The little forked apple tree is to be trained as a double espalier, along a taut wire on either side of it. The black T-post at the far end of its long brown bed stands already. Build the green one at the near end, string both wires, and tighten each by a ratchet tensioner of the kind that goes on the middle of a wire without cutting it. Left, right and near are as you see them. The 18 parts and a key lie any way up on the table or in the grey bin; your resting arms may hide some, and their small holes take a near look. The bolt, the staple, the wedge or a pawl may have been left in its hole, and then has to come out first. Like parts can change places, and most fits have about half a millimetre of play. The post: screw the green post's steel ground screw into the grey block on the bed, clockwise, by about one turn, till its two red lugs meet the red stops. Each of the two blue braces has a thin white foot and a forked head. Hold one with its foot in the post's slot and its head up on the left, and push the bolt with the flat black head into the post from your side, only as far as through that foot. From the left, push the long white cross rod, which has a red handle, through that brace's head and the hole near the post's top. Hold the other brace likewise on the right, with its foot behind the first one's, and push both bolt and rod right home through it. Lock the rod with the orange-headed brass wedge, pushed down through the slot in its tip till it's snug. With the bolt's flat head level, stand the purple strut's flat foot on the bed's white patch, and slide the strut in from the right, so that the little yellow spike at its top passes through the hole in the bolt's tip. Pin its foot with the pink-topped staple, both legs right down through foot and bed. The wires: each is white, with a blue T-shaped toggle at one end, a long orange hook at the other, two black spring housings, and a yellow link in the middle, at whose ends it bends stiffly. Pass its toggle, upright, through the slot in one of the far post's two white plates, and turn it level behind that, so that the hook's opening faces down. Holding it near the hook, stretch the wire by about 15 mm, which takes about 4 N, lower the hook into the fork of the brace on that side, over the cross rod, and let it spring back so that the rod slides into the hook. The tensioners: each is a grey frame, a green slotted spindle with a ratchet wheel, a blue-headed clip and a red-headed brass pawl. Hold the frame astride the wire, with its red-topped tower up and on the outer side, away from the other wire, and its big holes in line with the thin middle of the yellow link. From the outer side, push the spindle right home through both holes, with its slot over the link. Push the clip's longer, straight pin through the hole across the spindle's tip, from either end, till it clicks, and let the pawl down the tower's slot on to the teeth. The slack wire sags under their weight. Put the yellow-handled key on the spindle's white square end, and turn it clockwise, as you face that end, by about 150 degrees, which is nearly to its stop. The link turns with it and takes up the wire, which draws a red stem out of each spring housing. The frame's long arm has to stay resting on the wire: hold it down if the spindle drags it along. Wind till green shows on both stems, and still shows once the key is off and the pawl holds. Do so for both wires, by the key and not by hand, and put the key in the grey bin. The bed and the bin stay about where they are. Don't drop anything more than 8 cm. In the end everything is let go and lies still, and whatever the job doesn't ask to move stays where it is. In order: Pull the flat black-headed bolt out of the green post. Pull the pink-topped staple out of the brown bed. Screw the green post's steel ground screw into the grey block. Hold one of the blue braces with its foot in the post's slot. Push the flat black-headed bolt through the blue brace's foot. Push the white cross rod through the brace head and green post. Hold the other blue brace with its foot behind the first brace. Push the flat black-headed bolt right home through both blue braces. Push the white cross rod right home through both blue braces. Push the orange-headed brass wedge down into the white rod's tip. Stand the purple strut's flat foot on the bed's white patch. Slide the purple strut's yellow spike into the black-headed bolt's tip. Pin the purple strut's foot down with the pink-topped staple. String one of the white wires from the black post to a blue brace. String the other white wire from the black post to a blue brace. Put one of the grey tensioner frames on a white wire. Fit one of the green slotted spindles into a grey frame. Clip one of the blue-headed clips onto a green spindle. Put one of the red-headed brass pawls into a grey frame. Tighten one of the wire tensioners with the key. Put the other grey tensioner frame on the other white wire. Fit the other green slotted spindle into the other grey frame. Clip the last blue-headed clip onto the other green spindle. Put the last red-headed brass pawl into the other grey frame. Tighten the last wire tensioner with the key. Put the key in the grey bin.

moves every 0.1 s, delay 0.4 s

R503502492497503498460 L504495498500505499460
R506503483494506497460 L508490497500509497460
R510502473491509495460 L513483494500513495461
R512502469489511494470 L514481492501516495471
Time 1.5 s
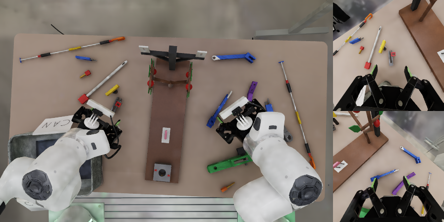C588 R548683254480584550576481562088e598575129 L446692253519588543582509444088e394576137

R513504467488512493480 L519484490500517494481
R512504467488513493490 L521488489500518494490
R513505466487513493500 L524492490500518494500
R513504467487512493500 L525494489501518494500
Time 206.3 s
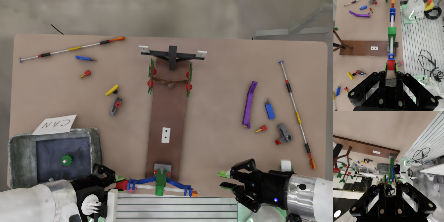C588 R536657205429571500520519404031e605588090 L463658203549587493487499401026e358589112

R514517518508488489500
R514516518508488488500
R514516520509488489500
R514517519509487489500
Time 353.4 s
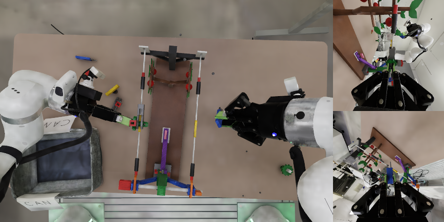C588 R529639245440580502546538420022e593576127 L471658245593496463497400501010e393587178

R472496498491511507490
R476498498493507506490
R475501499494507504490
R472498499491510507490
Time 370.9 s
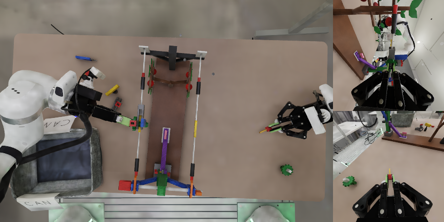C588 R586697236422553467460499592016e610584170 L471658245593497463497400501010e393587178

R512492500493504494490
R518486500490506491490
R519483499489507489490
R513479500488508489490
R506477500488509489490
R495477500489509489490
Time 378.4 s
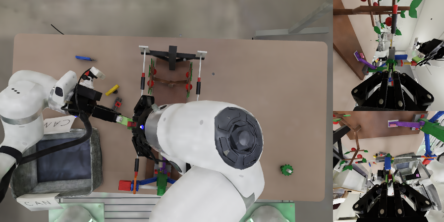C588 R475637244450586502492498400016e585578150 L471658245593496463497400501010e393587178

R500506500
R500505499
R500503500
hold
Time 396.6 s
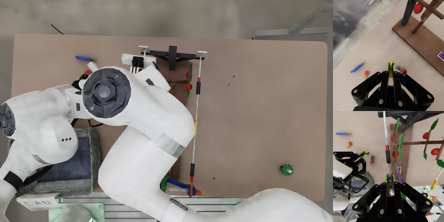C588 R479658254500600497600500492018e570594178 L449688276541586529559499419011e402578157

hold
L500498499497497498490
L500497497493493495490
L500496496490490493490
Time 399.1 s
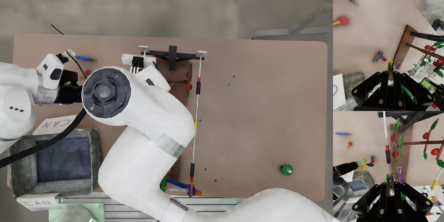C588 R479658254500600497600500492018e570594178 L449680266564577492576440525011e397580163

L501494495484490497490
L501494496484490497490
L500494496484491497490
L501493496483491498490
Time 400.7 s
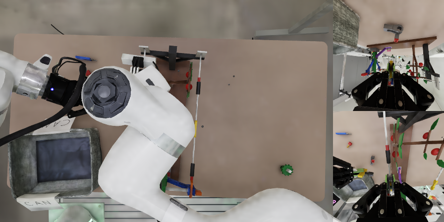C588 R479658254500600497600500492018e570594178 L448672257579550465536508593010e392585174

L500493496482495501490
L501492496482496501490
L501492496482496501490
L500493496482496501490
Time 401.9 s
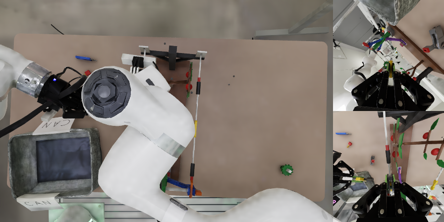C588 R479658254500600497600500492018e570594178 L448665251583525450515576563010e389590183

L501492497482500503490
L501492496482500503490
L501493496481501503490
L502493496481501503490
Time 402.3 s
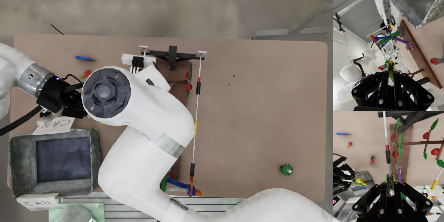C588 R479658254500600497600500492018e570594178 L449663249582515445509591539010e389592186

L504493497485502503490
L506492497489502502490
L506493497491501502490
L506496499495500501490
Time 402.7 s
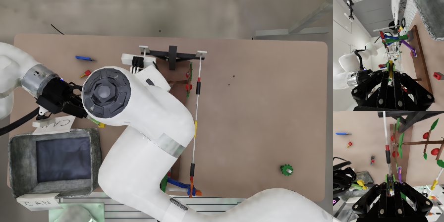C588 R479658254500600497600500492018e570594178 L449660247581505442503599513010e389594188

L506498499
L508499499
L509499499
L505498500
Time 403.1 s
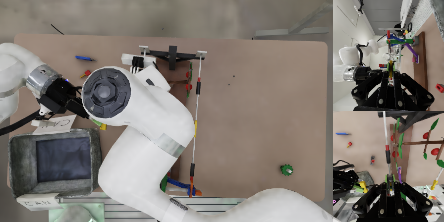C588 R479658254500600497600500492018e570594178 L451658246580501440499600500010e390595190

L501498500
hold
hold
hold
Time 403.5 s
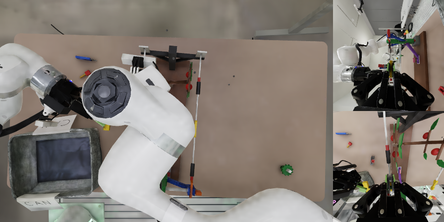C588 R479658254500600497600500492018e570594178 L454659245580501439499600500010e390595190

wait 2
L504499500
L506499500
L507499499
L506499499
L505500500
L505501501
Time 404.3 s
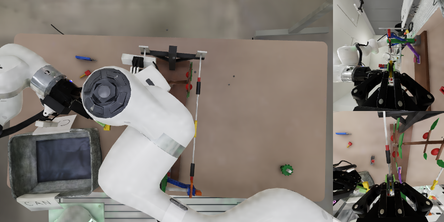C588 R479658254500600497600500492018e570594178 L454658245580500440500600500010e390595189

L506501500
L506501500
L504500500
L502500501
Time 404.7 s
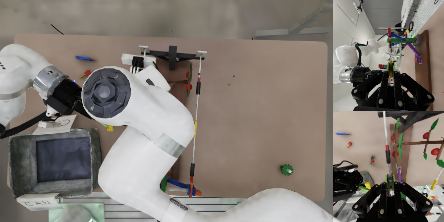C588 R479658254500600497600500492018e570594178 L457658245580501440499600500010e391594189

hold
hold
L502500501
L504500501
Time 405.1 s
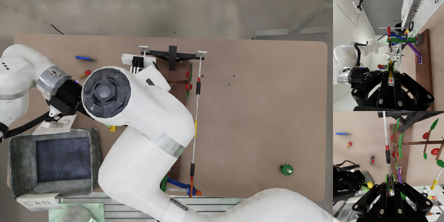C588 R479658254500600497600500492018e570594178 L458658245580500440499600500010e392594189

L506500500
L506500500
L505499500
L504499500
L503499500
L503500500
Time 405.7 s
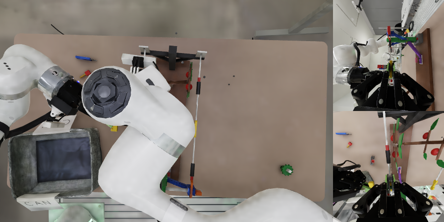C588 R479658254500600497600500492018e570594178 L460658244580500440499600500010e392594189

L502500500
L502500500
L502499500
L502499500
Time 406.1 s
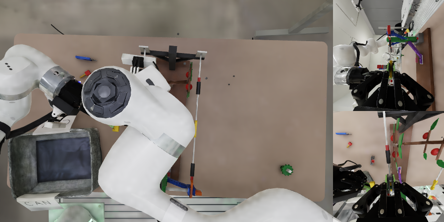C588 R479658254500600498600500492018e571592175 L460658244580501440500600502010e393593187

L502500500
L502500501
L502500501
L502500501
L502500501
L502500501
L502500501
R500498500508500499490 L502500501508501500490
R500495500515500499490 L502501501516501499490
R500495498515500499490 L502500499519501500490
R500498497509501500490 L502501499518500499490
R500501500506501499490 L502503501518499498490
R500499500507500499490 L502502501518500498490
R500496499508500499490 L502499501518500498490
R500497499507500500490 L502498501518500499490
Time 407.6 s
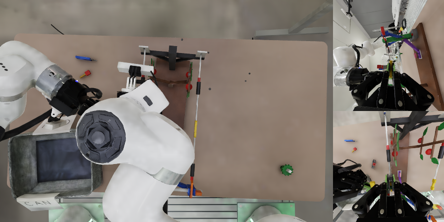C588 R479656254501599515600500491018e572588170 L460658244580514441502597525010e393590184

R500498499506500499490 L502499501518500499490
R500498499505500500490 L502499502519500499490
R500499500505500499490 L502499502519500498490
R500499499505500500490 L502499502518500498490
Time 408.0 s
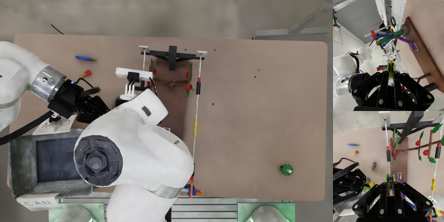C588 R479654254503597525600499492018e573586166 L460658245580526446505587549010e394586177

R500499499505500499490 L502499501518500498490
R500499499504500500490 L502498502519500498490
R500499500504500499490 L502497502519499498490
R500499500 L502497502518499498490
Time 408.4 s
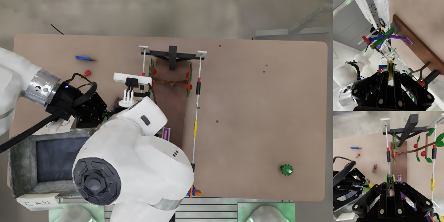C588 R479653254504594533600499491018e574585163 L460658246581538456508568573010e395582168

R500499500502500500490 L502497502518500498490
L503497502518500498490
R500499500502500500490 L503496502518500498490
L503497502519500498490
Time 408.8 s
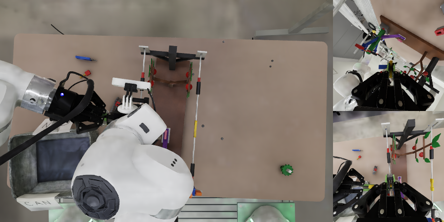C588 R479652254505593537600498491018e575584161 L460658246583545466509548587010e396579161

R500500500 L503496502519500498490
R500500500 L503496502519500497490
R500500501498500500490 L503495502518500497490
L503495502518500497490
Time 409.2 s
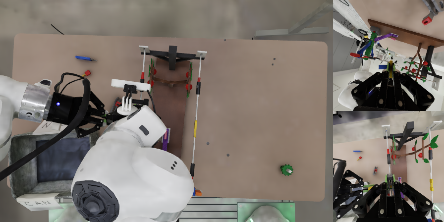C588 R479651254505592539600498491018e575584161 L460657247584550479511522597011e397577152

R500501501496500500490 L503495502519500498490
R500502500496500500490 L503496501519500498490
R500502500495500500490 L503496501519500497490
R500502500496500500490 L503496501519500497490
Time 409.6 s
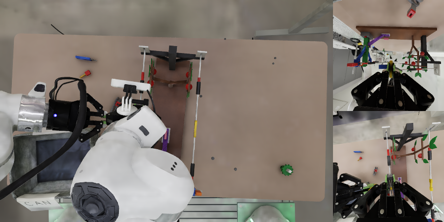C588 R479650255505592538600499491018e575584161 L460657248586551493511495599011e398576143

R500502500496500500490 L503497501518500497490
R500502500496500500490 L503496501518500498490
R500502500495500500490 L503496501519501498490
R500503500494500500490 L503496501519500498490
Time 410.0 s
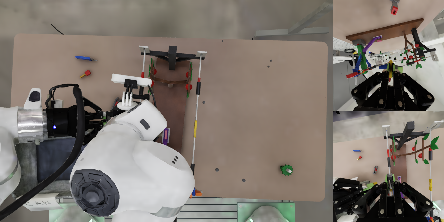C588 R479651255504594534600499491018e574585163 L460656249588548507510468594011e398576135

R500503500494500500490 L502496501519500497490
R500503500494500500490 L503496501519500497490
R500503500493500500490 L503496501519501497490
R500503500492500501490 L503495501519501498490
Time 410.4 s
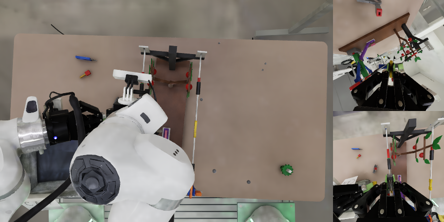C588 R479651255503596527600499491018e573586165 L460656249589541520509441580010e398576129

R500503500490500501490 L503495500519501498490
R500503500490500501490 L502495500519501497490
R500503500490500500490 L502495500519501497490
R500504500490500500490 L502495500519501497490
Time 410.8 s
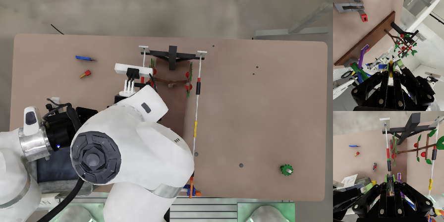C588 R479653256502598519600499491018e572588169 L461656249590532529507424564010e398576127

R500503501493500500490 L503496500511501498490e494499503
R500502501 L503496500504501498490e494500502
L503495500
L503495500
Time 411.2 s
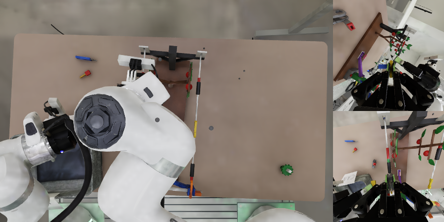C588 R479654255501600505600500491018e570592174 L460656250591520536504409541011e397576126

L503495500
L503495500
L503496499
L503496499
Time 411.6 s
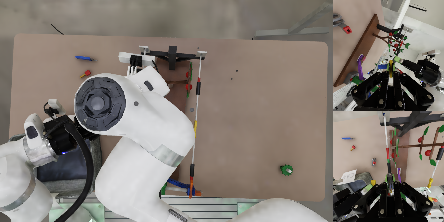C588 R479654255501600503600499491018e569593175 L460656250591519537503408540011e396576127

L503496499
L503496499
L503496499
L503496499
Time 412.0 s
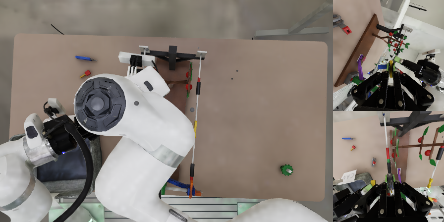C588 R479654256501600503600499491018e569593176 L460655250591519537504408539011e396576127

L503496499
R500500501498500500490 L503494499502501499490
R500499501496500501490 L503492499504501499490
R500498501496499501490 L503492499504501499490
L503493499
L502494498
L502494498
L502494498
L502494498
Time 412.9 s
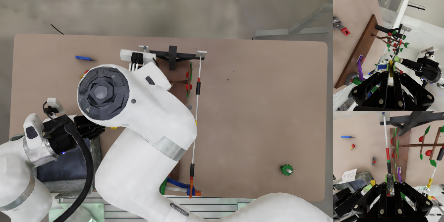C588 R479653256500600500600500492018e569594177 L461655250591518537504407537011e396576127

L502495498
L502496498
L502496498
L502496498
L502496499
L502496499
L502496499
L502496499
L502496499
L502496499
R500503501 L502498498496501499490
R500505501 L502501498491501500490
R500505500 L502501498488501501490
R500504501 L502500499488501502490
R500502500 L501499499493500501490
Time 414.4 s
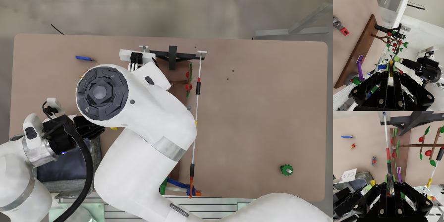C588 R479653256500600500600500492018e569594177 L461654250591518537503408538011e396576127

L499499500
R500502500 L497499500
R500502500 L495499500
R500502500 L495499500
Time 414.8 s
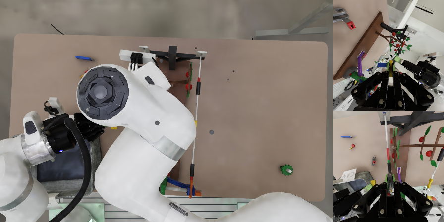C588 R479654256500600500600500492018e569594177 L460655250591525533505414551011e396576127

R500502500 L495499500
L496499501
L496499501
L496499501
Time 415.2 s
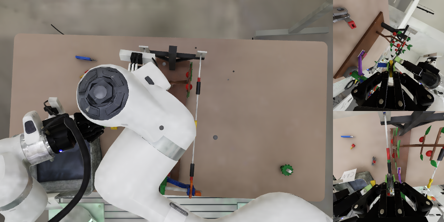C588 R479654256500600500600500492018e569594177 L460655249591525533505414551011e396576127

L496499501
L496499501
L497499501
hold
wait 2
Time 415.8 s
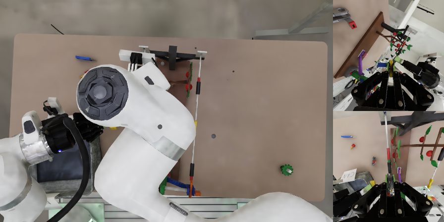C588 R479654256500600500600500492018e569594177 L460655250591525533505414551011e396576126

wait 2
R501502499 L495499501
R501502499 L492499501
R501502499 L491500501
R501502499 L496500500
L498505499
R501498499 L497509499
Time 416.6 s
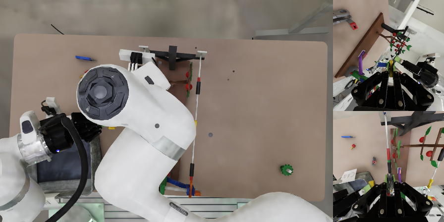C588 R479654256499600500600501492018e569595177 L458655250591525533505414551011e396576126

R501498499 L494508500
R501498499 L494508499
L498508499
L501508499
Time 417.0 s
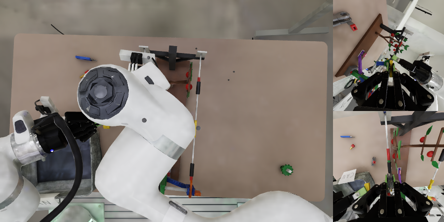C588 R479655256500600500600500492018e569595177 L455653250591524534504414551011e396576126

L502508499
L502508499
L502508499
L502506500
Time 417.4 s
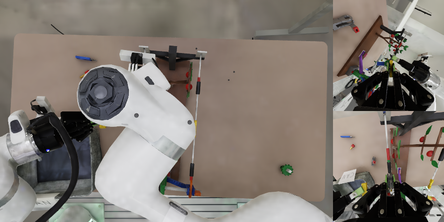C588 R479654256500600500600500492018e569594177 L453653251591524534504414550011e396576126

L501503500
hold
hold
R500500500500500499514
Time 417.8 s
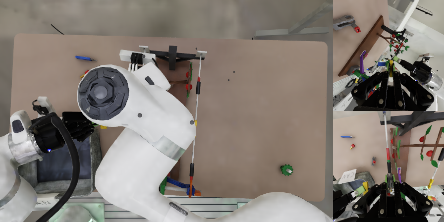C588 R479654256500600500600500492018e569594177 L454654250591525533505414551010e396576126

R500500500500500499513
R500500500500500500513
R496500501500500501506
R497502500
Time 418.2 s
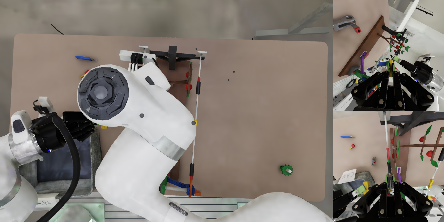C588 R479654256500600500600500492022e569594177 L454655250591525533505414551010e396576126

hold
hold
hold
hold
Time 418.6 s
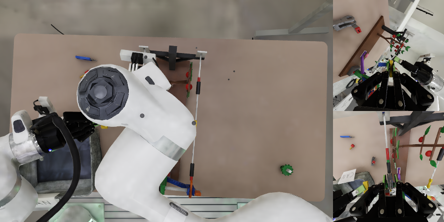C588 R479654256500600500600500492031e569594177 L454655250591525533505414551010e396576127

hold
hold
R500492500
R500486500
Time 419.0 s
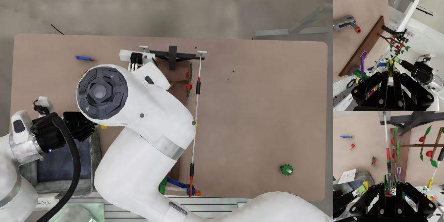C588 R479654256500600500600500492031e568595177 L454655250591525533505414551010e396576127

R500478499
R500477500
R500487500
R501497500
R501503500
hold
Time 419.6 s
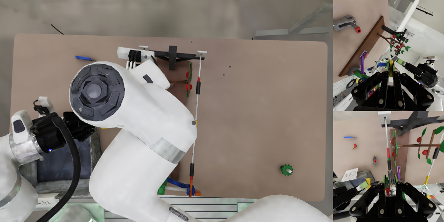C588 R479647256500600500600500492031e568595177 L454655250591525533505414551010e396576127

hold
hold
R502495500 L496498500
R503491499 L492496500499501500490
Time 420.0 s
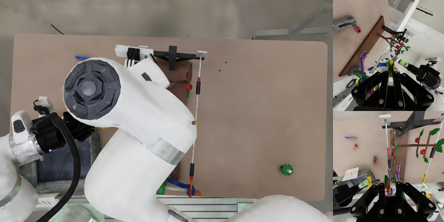C588 R479646256500600500600500492031e567596178 L454655250591525533505414551010e396576127

R517492496501498499500 L497484497495506503490
R530495493502496498500 L504472493491511506490
R538501491503496498500 L509468493491511508490
R536503491503496498500 L508474494492509507490
R534505491502496498500 L508481493492508506490
